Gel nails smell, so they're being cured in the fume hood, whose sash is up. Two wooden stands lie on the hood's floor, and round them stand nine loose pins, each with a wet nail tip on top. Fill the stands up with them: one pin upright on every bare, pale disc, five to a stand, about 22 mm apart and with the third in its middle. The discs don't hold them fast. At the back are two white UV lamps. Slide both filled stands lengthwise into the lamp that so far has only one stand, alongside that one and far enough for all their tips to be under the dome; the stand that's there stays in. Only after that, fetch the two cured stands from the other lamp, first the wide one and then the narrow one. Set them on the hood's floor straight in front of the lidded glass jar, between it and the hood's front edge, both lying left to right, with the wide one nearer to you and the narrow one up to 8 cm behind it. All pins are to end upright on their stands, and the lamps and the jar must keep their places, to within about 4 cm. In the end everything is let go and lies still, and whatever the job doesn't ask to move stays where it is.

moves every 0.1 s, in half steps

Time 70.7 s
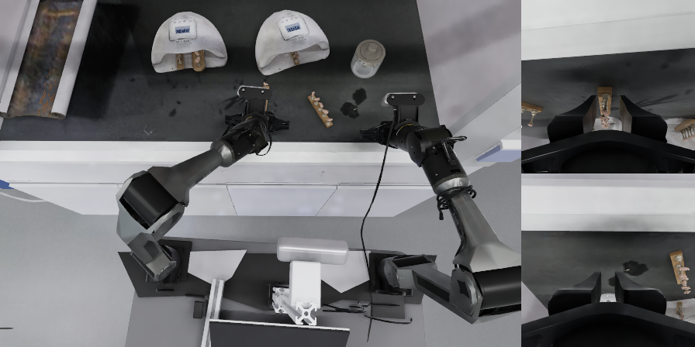C572 R577694339500585553400500500014 L499710358508578562401501513029

R405522516512506499511 L391458463492494503500
R377532520516508499511 L366464473490492505500
R357534525520510501513 L354470476490490505500
R353532526522510501508 L354474476488492505500
R352526528524510498511 L358476475488492503500
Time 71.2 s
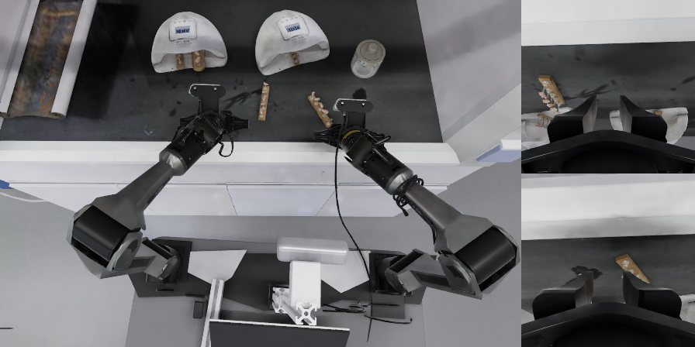C572 R549702343504579561400500507033 L470699351503581559400500505029

R352518530526510498508 L362476475488494503500
R367516527526510496510 L378480476488496501500
R385516524524512494507 L392482479490496501500
R427508519520510493505 L429492487492500499500
R463498514517510491500 L457500493494500498500
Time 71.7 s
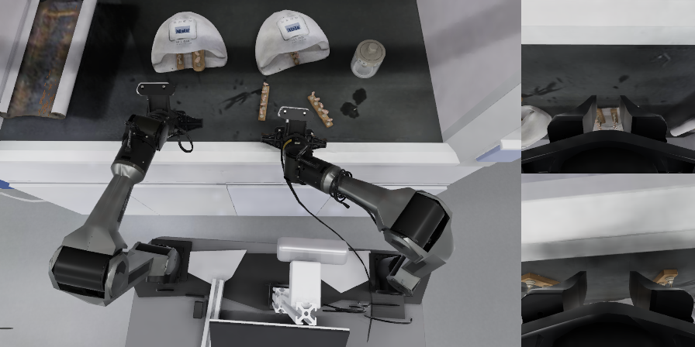C572 R520711347504572569401496510046 L445693347498583555400498500029

R497484510513508491500 L488506501494502496500
R514474507511506489500 L502508504496502494500
R520468507511504489500 L510508505498502494500
R522468507511504489500 L513506509500502494500
R522468507509504489500 L513506509
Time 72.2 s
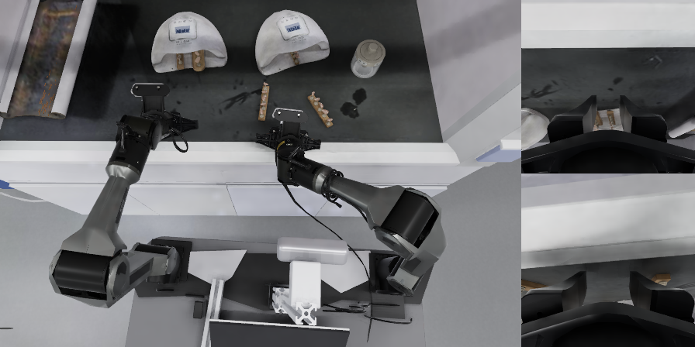C572 R518712347505571570401496511046 L443693346498584554400498501029

R524468504509504489500 L513508509
R520472505509504491500 L511506509
R514478503508502495500 L507506510
R508486499 L505504508
R506494498 L502502506
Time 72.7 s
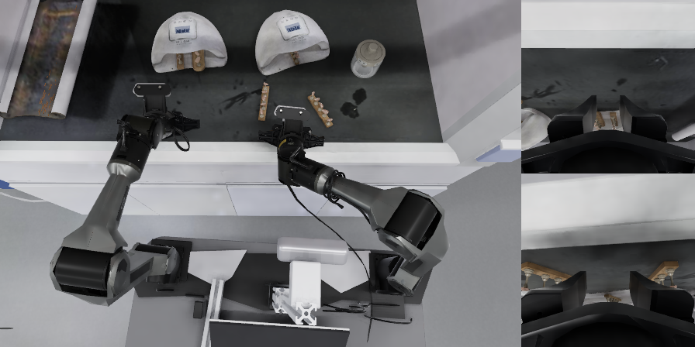C572 R520708348508568573401499512046 L444694347501585553400500501029

R506502498
R504504498
R502504498
hold
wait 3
R474498506
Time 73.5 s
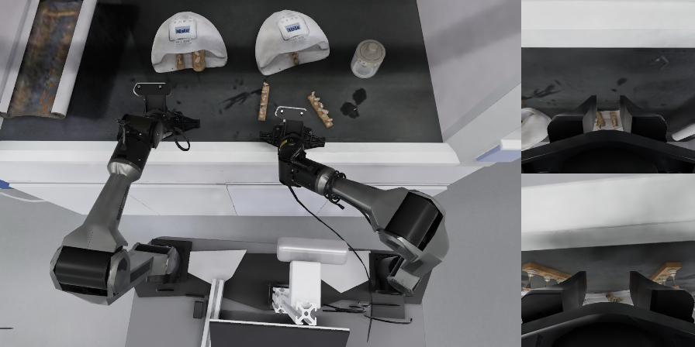C572 R520708348509568573401499512046 L444694347501584554400500502029

R447496512
R419496517
R405500518
R411504522
R419502525
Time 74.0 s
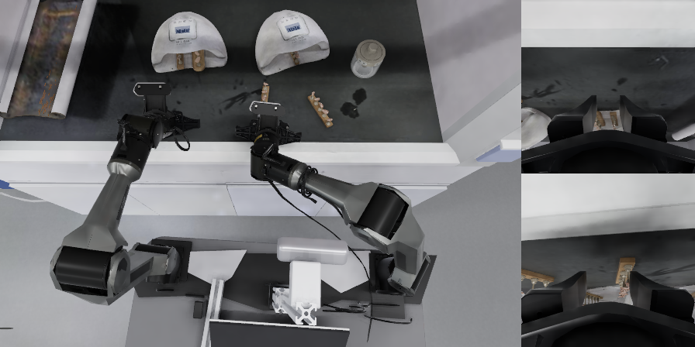C572 R504707352509567574401499513046 L444694347501584554400500502029

R450504535
R479506545
R497512544
R505514542
R500518530
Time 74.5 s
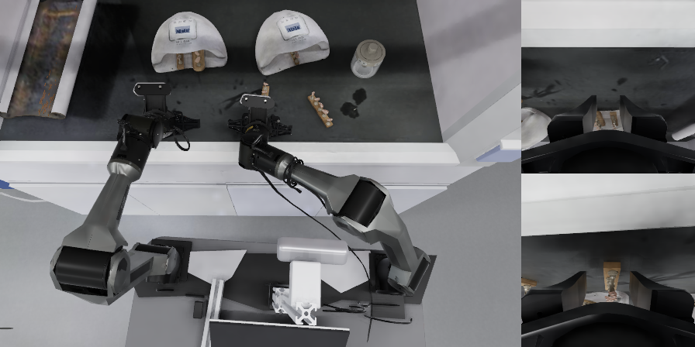C572 R502711358512568572401502514046 L444694347501584554400500502029

R491518521502498506500
R487508515502496506500
R489500513502496506500
R491496511502496506500
R491494511502496506500
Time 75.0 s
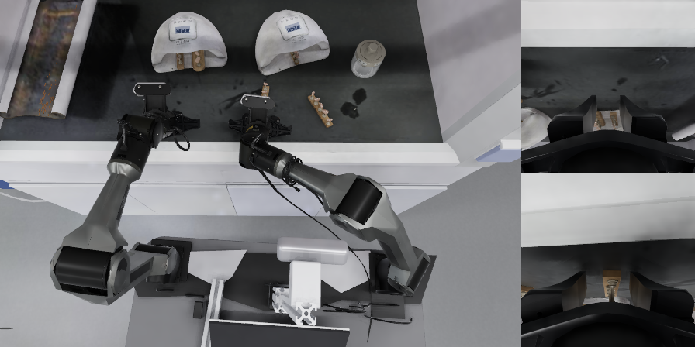C572 R502714359512568572401502514046 L444694347501584554400500502029

R493494511502496506500
R493496511502496504500
R495496508
R496496504
R498496502
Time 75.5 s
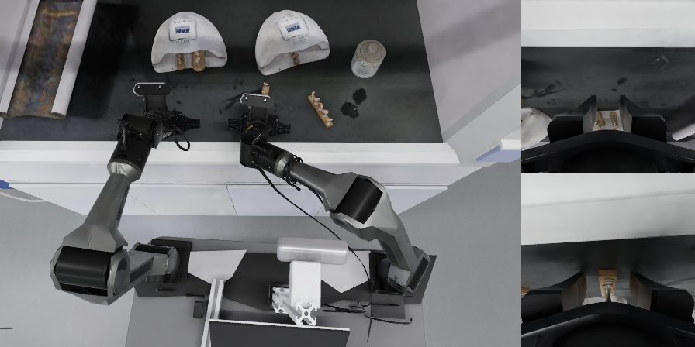C572 R501714360509568573401500513046 L444694347501584554400500501029

R498496502
R500496502
hold
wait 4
R500496500500500502473
R500496500500500502473
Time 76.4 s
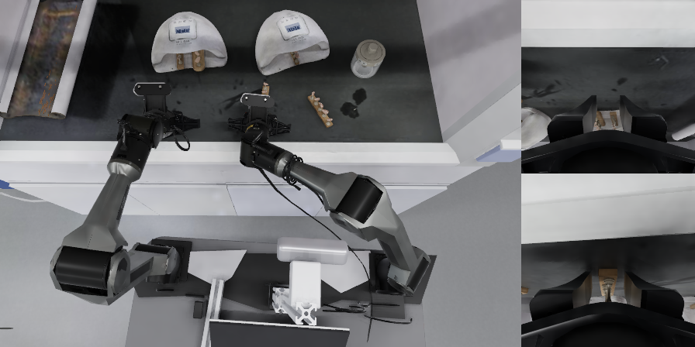C572 R501714360509568573401500513028 L444694347501584554400500501029

R500498500500500500485
hold
R500498500500500500489
R500498500500500500489
R500498500500500500491
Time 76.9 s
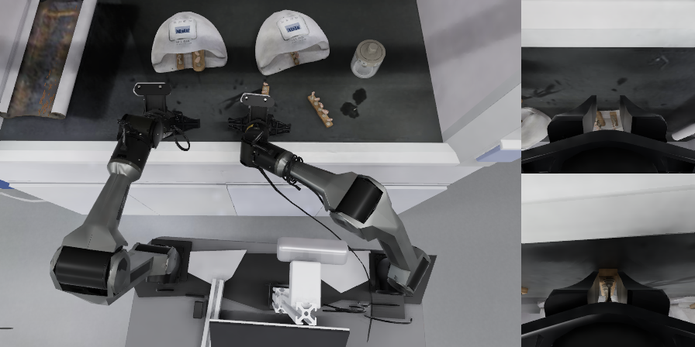C572 R501714360509568573401500512018 L444694347501584554400500501029

R500498500500500500491
R500498500500500500491
hold
R504480502
R508460503
R535462516500486500490
R566472528500472500490
R591490540500460500490
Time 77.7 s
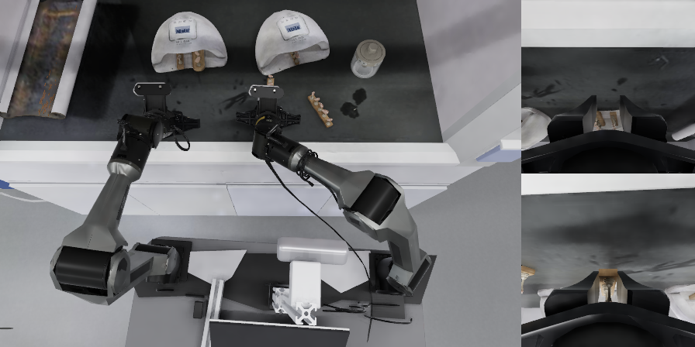C572 R508708364503568573400500504018 L444694347501584554400500501029

R597504548502454500490
R575506539502460500490
R548504529502466500490
R529504518500470502490
R521506513500472506490
